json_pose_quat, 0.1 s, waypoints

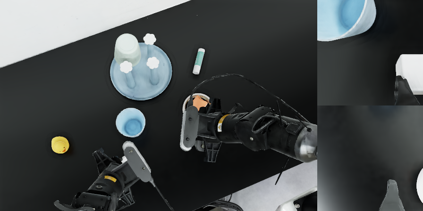R 288 -122 102, 26 26 -93, 85 -51 10, 49. L 283 83 71, 28 -23 -93, -95 -18 -24, 26. Camera 226 8 765, 23 -10 -97, -41 -91 0
{"right": {"position": [0.288, -0.122, 0.102], "rotation": [0.047, -0.850, -0.493, -0.180], "gripper": 0.049}, "left": {"position": [0.283, 0.083, 0.071], "rotation": [0.005, -0.745, 0.642, -0.182], "gripper": 0.026}}

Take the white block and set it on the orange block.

{"right": {"position": [0.270, -0.096, 0.123], "rotation": [0.130, -0.811, -0.547, -0.161], "gripper": 0.050}, "left": {"position": [0.259, 0.074, 0.084], "rotation": [-0.075, -0.742, 0.651, -0.139], "gripper": 0.022}}
